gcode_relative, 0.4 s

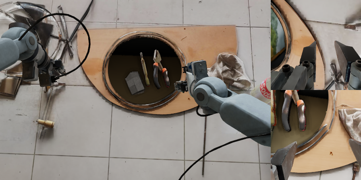R 515 -168 167, 39 10 -92, 26 -97 0, 70. L 500 305 186, 3 -22 -98, -13 97 -22, 24. Camera 135 -1 1331, 27 2 -96, 8 -100 0

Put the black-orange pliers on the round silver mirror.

T1 G91 G1 X0.1 Y0.0 Z0.4 A0.0 B0.0 C0.0 S72.0
T2 G91 G1 X0.0 Y0.0 Z0.0 A0.0 B0.0 C0.0 S25.0
